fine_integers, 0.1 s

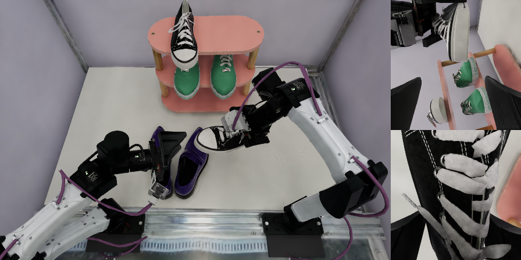R 235 -130 242, -1 54 -84, 92 34 21, 73. L 169 68 301, 23 -95 -21, 7 24 -97, 89. Camera -165 7 947, 51 2 -86, 1 -100 -2
23514,-12967,24202,-14947,-22973,-6688,7309,16887,6807,30091,-1227,22846,-18113,8880

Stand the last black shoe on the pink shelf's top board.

23432,-12751,24460,-14853,-22867,-6868,3253,16873,6802,28984,-1433,23177,-17982,8854
